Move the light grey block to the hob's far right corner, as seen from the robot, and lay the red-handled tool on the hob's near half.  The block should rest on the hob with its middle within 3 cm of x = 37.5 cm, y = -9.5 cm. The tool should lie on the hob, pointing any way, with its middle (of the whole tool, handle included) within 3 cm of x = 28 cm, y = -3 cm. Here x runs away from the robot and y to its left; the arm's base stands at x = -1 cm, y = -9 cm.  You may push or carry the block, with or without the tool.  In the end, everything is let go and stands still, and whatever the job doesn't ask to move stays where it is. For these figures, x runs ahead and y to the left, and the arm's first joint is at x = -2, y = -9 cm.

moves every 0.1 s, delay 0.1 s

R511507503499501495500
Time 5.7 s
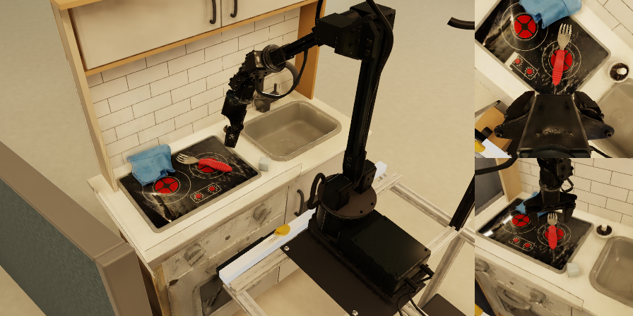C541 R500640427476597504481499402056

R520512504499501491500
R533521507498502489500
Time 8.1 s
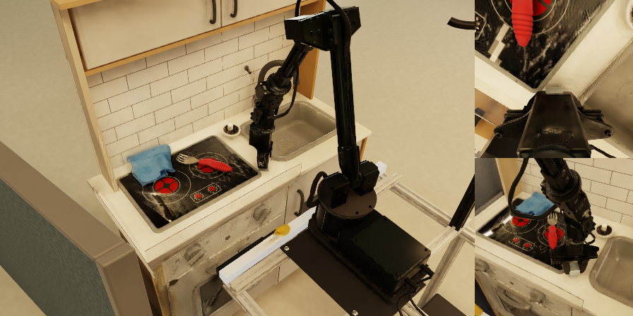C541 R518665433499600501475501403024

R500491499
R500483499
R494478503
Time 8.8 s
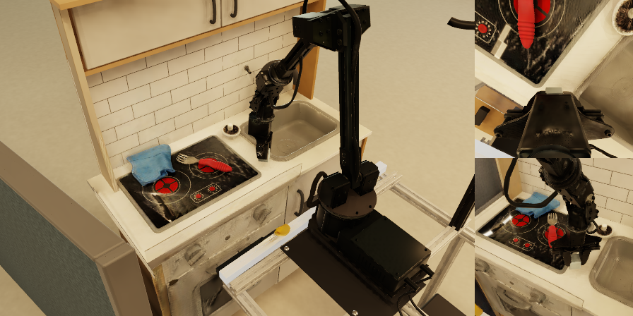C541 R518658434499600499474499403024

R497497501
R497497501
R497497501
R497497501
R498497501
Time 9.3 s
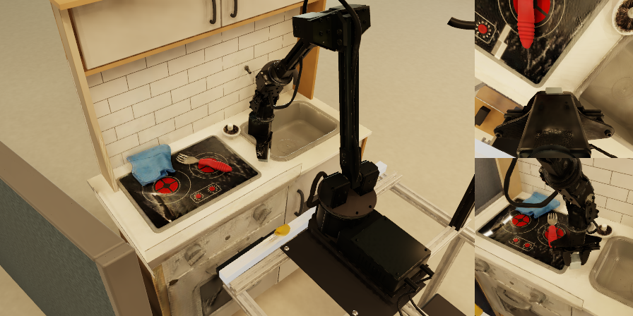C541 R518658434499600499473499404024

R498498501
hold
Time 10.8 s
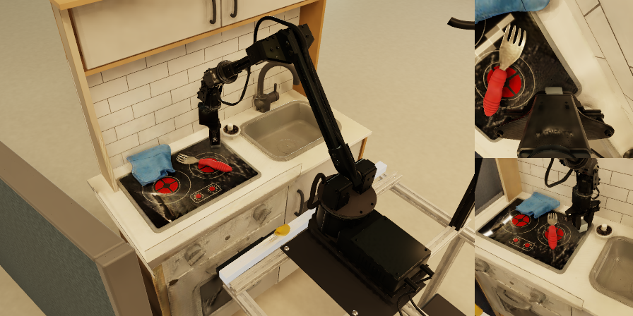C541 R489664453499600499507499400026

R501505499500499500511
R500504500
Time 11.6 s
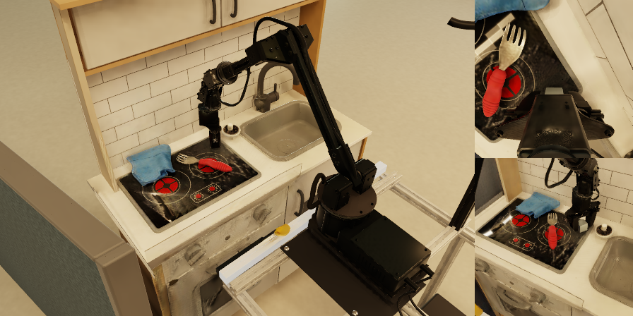C541 R489664453499600499507499400040

R500463479500515500506
R499476464500519500510
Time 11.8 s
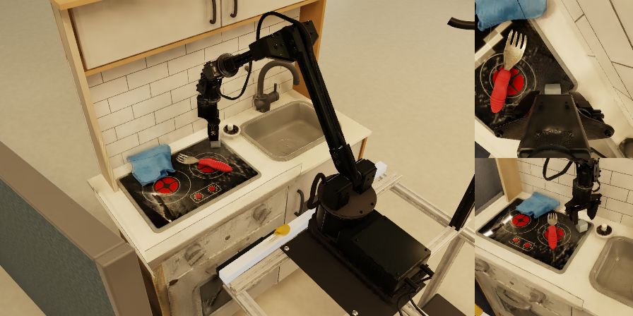C541 R488657453498600501499501400044

R499494451499520499507
R499502455499520499506
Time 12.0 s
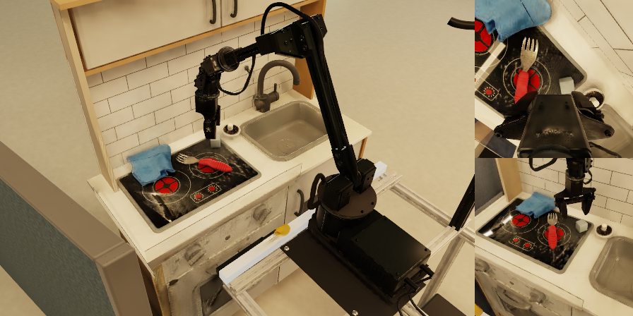C541 R488652445499600500483499401050

R498502466500520500500
R499501482500511500500
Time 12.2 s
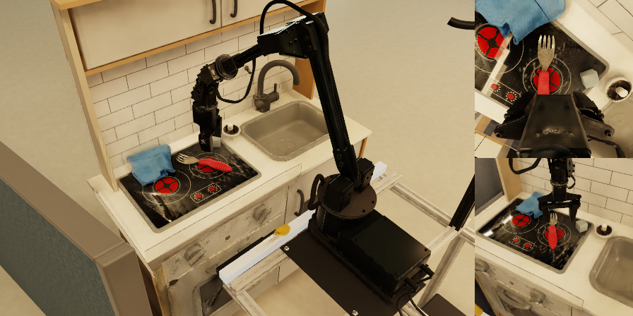C541 R488653436500600499467499405053

R501500493
R501500498
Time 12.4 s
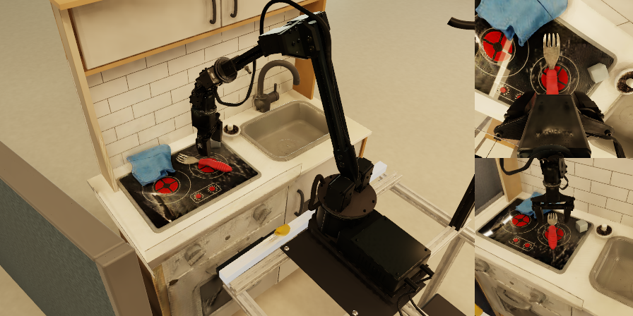C541 R487653434500600499462499407054

R502501498
R502501498
R501501499
R501501499
R502501498
R502501498
R501501499
R501501499
R502501498
R502501498
R502501498
R502501498
hold
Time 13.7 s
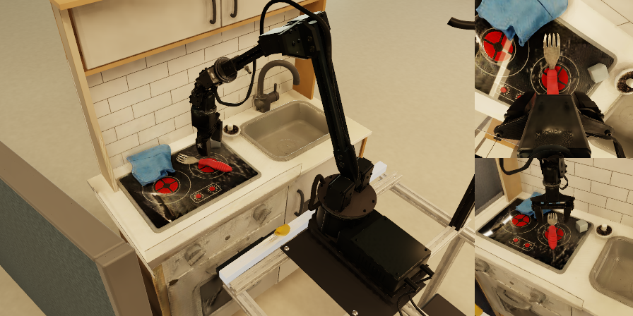C541 R488653434500600499462499407054

hold
hold
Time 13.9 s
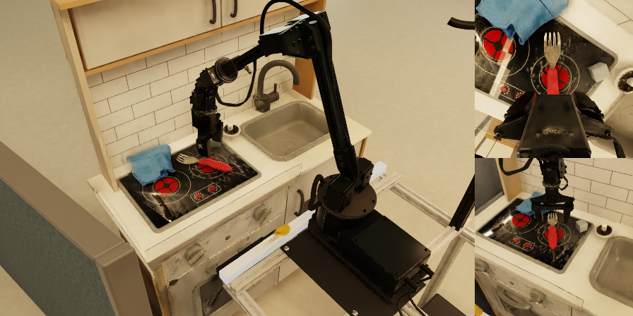C541 R488653433500600499462499407054

hold
R500513500
R500525500
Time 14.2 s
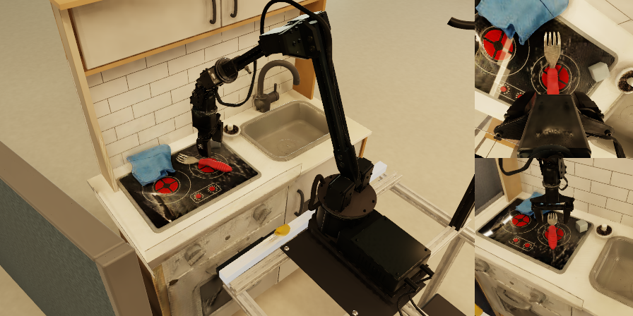C541 R488653434499600500462499407054

R501528499
R503529497
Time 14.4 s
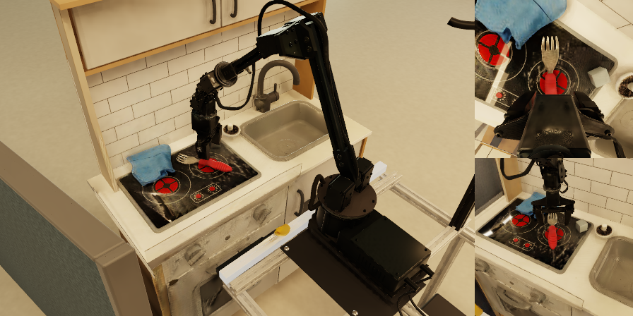C541 R487657434498600501462500407054

R502521499
R502515498
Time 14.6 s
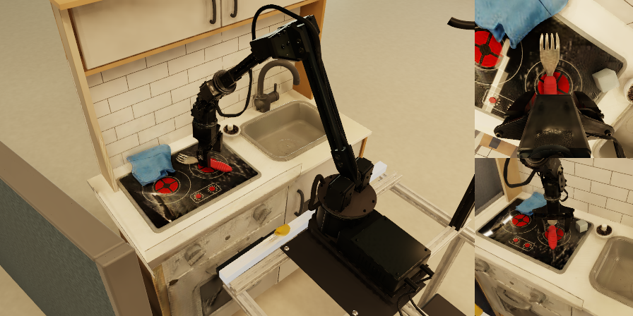C541 R487662434498600501462500407054

R501509499499500499460
R501505499499500499460
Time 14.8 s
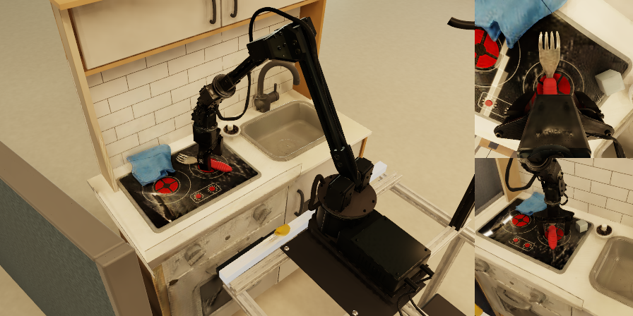C541 R487664434499600501462500407047

R501503499500500500470
R501502499500500500489
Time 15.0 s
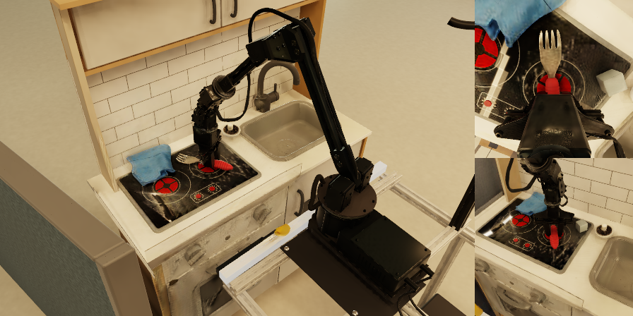C541 R488665434499600501462500407021

R501502499499499499490
R501502499499499499490
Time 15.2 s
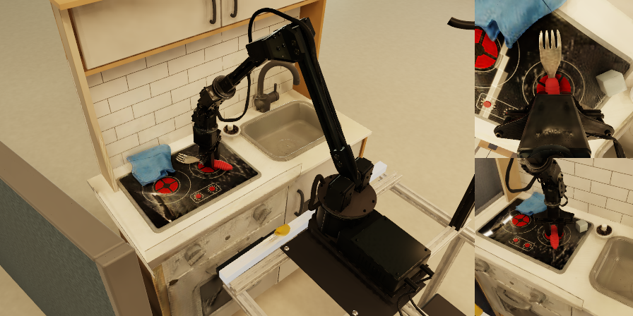C541 R487665434498600501462500407021

R501493499
R501484499
R505480495
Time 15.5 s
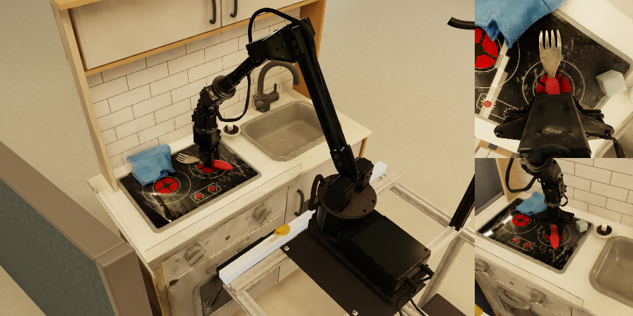C541 R488664434499600501462500407021

R509477492
R507486493
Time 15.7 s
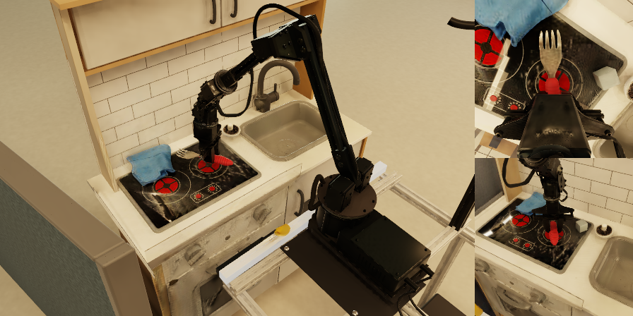C541 R488660433498600501462500407021

R503495497
R501499498
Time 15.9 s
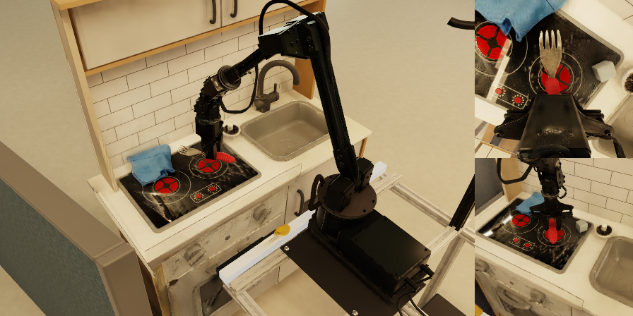C541 R489657432498600501462500407021

R502500498
R501500498
R502500498
R502500498
R502500498
R502500498
R502500498
R502500498
R501500498
R501500498
R502500499
R502500498
R501500498
R502500499
R502500499
R501500498
R502500498
R501500498
R501500498
hold
R502500499
R502500499
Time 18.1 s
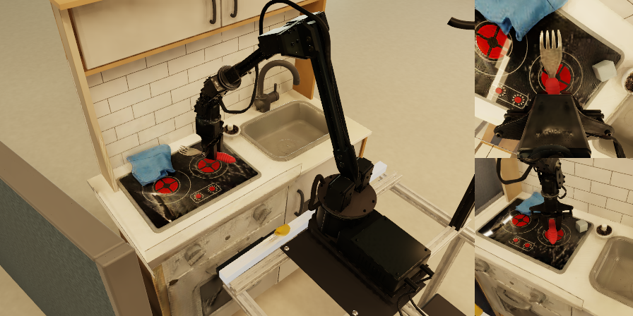C541 R489657432498600501462500407021

hold
hold
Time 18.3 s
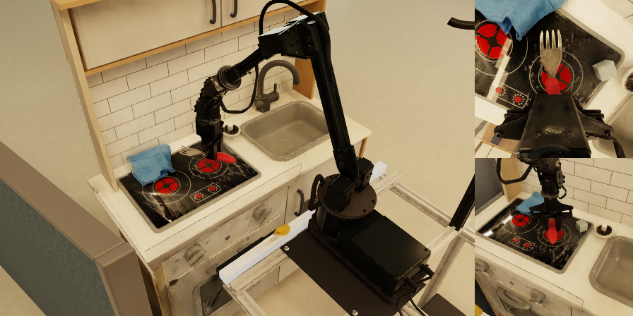C541 R489657432498600501462500407021

R510503489500493500490
R520505479500485500490
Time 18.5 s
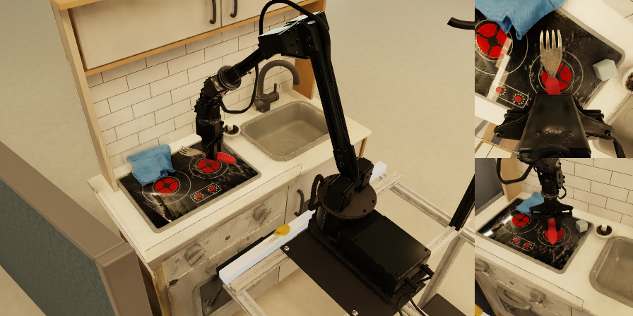C541 R490658431499600500464500407021

R517513481500488500490
R509520490501493501490
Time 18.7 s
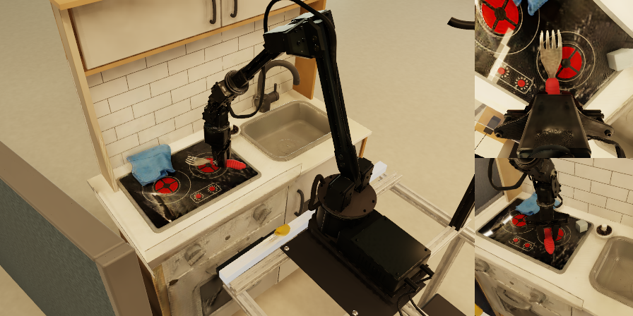C541 R495659427500600499473499404021

R503519495500496500490
R502516497
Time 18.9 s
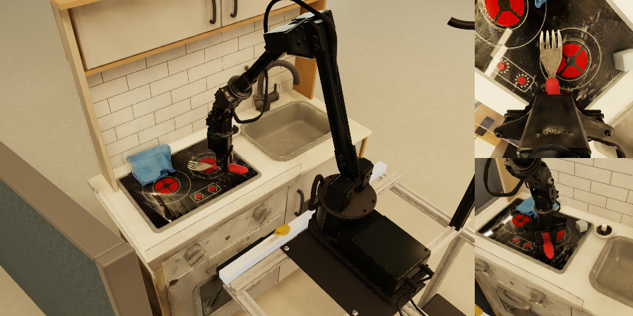C541 R496662426499600501478501403021

R499509499500500501519
R498504500500500501519
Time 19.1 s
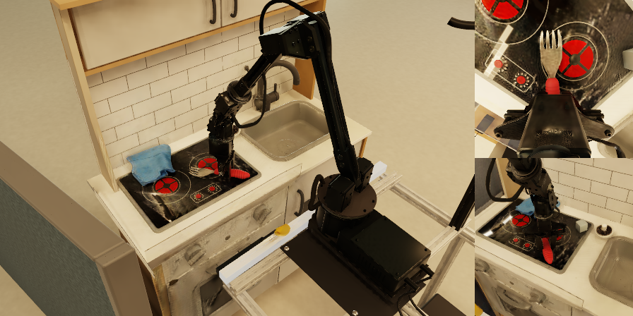C541 R497665425500600500478500402024

R499502500500500501513
R499502500
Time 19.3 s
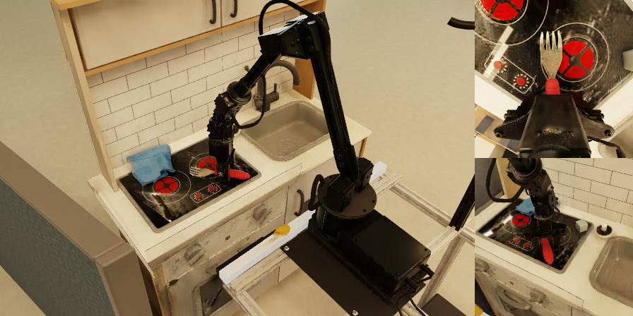C541 R497665425499600500478500402038

R499502499
hold
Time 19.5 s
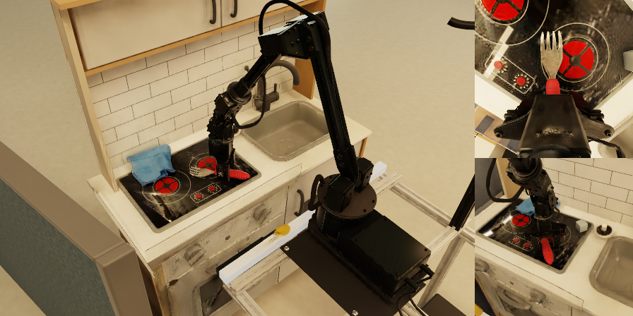C541 R497665425499600500478500402039

R499502500
R499490500
R500479500
R506466495501500500508
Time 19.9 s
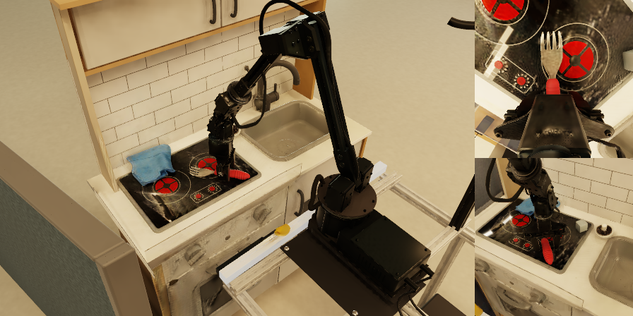C541 R497663425499600500478500402039

R512456491501500500508
R519458485501500501513
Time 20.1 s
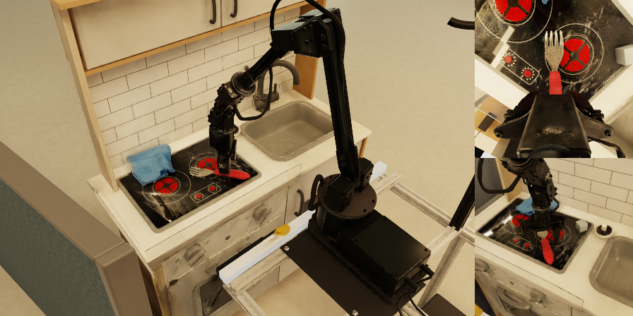C541 R498656423499600499478499402045

R524463482501500502509
R517479488500500500505
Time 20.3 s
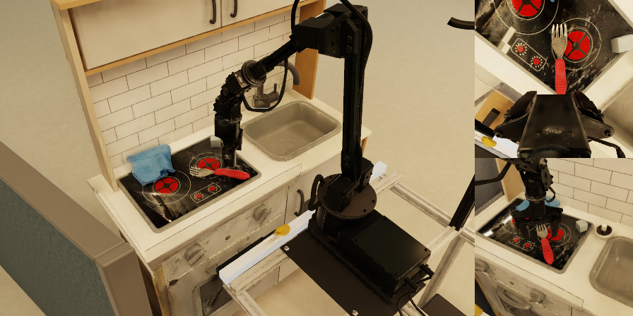C541 R502647420498600500478499402053

R505493498
hold
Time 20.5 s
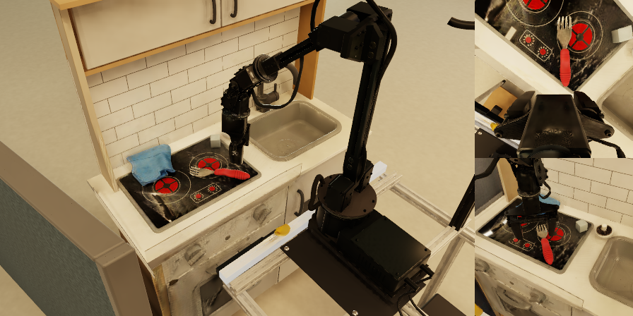C541 R504643417497600500479500402055

hold
hold
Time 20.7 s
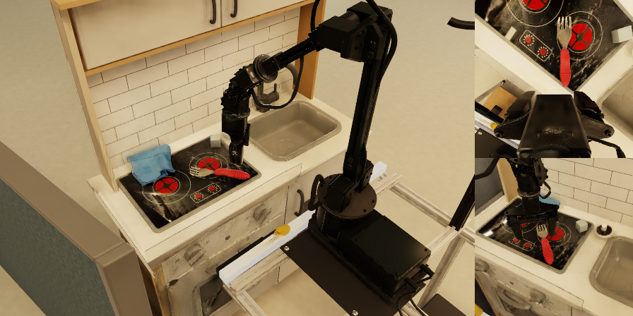C541 R504643417497600500479500402055

hold
hold
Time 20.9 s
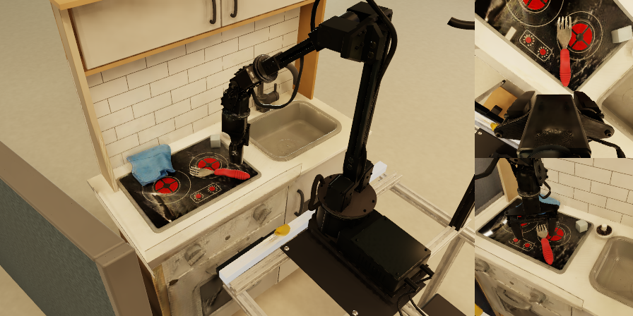C541 R504643417497600500479500402055

hold
hold
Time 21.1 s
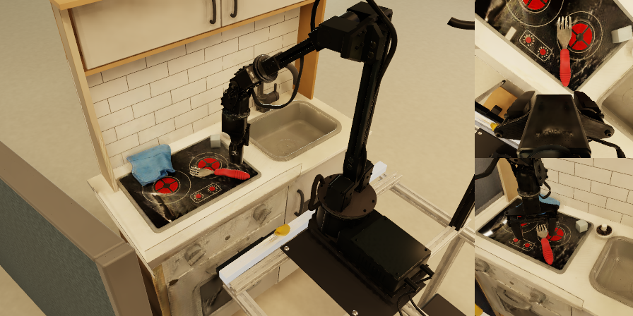C541 R504643417497600500479500402055

hold
hold
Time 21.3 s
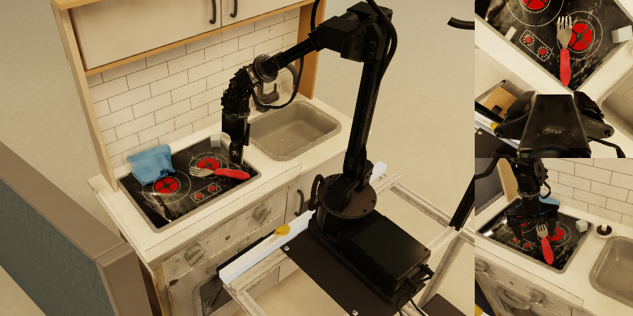C541 R504643417498600500479500402055

hold
hold
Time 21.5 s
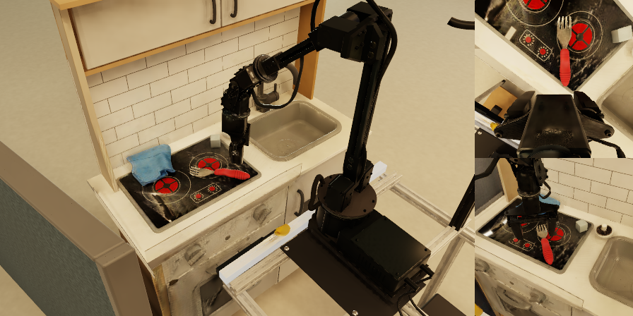C541 R504643417498600500479500402055

hold
hold
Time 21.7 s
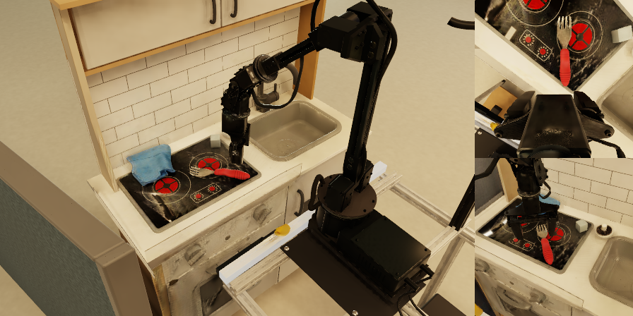C541 R504643417498600500479500402055

done
